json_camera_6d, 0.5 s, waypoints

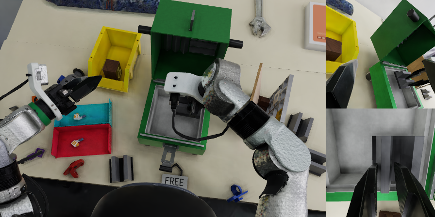R 71 -3 637, -25 33 91, 20 -90 38, 15. L -164 -66 564, 65 -61 45, 61 7 -79, 75. Camera 683, 0 -40 -92
{"right": {"position": [0.071, -0.003, 0.637], "rotation": [-0.946, -0.281, -0.163, 0.203, -0.902, 0.382], "gripper": 0.015}, "left": {"position": [-0.164, -0.066, 0.564], "rotation": [-0.449, -0.793, -0.413, 0.608, 0.067, -0.791], "gripper": 0.075}}

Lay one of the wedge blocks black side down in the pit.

{"right": {"position": [0.076, 0.005, 0.658], "rotation": [-0.946, -0.280, -0.161, 0.198, -0.898, 0.394], "gripper": 0.000}, "left": {"position": [-0.164, -0.066, 0.564], "rotation": [-0.450, -0.792, -0.413, 0.609, 0.066, -0.791], "gripper": 0.076}}
